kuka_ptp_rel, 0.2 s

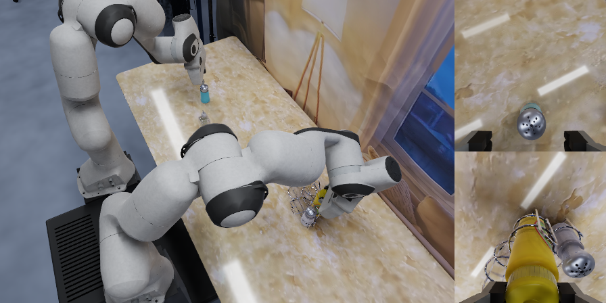R joints -11 36 3 -95 18 112 83, 618 -270 135, -23 35 -91, -84 -55 0, 37. L joints 2 13 21 -136 -31 152 124, 480 434 147, 18 -10 -98, -49 -87 0, 57. Camera 117 -565 1082, 25 52 -82, 90 -44 -1

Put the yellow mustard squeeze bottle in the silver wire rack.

R: PTP_REL {A1 0.00, A2 0.02, A3 0.00, A4 0.00, A5 0.02, A6 0.08, A7 -0.11}
R: GRIP(27.3)
L: PTP_REL {A1 1.02, A2 2.38, A3 -1.67, A4 0.05, A5 -3.39, A6 1.89, A7 2.77}
L: GRIP(59.6)
